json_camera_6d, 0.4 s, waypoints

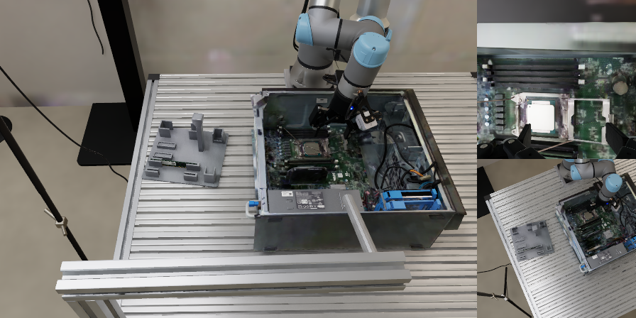R 260 -64 1185, -15 64 75, 99 7 14, 88. Camera 954, 0 -64 -77
{"arm": {"position": [0.260, -0.064, 1.185], "rotation": [-0.038, -0.765, 0.643, 0.987, 0.070, 0.142], "gripper": 0.088}}

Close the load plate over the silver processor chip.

{"arm": {"position": [0.278, -0.055, 1.196], "rotation": [-0.038, -0.766, 0.642, 0.985, 0.079, 0.153], "gripper": 0.088}}
